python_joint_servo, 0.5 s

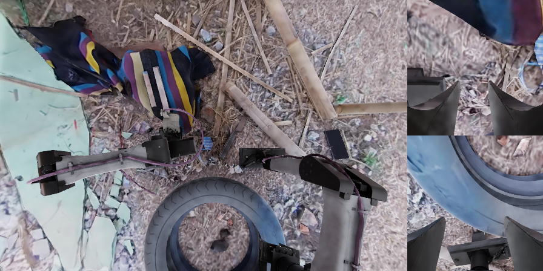R joints 168 88 89 -71 0 2, -297 -237 300, -33 7 -94, 24 97 -1, 73. L joints -79 70 46 -63 -25 -77, 75 130 176, 42 4 -91, -1 -100 -5, 34. Camera 53 3 854, 7 -1 -100, 0 -100 1
right.servo_j([2.928, 1.539, 1.547, -1.238, -0.003, 0.031])
right.gripper.move(0.073)
left.servo_j([-1.371, 1.221, 0.802, -1.104, -0.431, -1.338])
left.gripper.move(0.034)

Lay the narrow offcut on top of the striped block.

left.servo_j([-1.635, 1.430, 0.821, -0.986, -0.340, -1.596])
left.gripper.move(0.035)
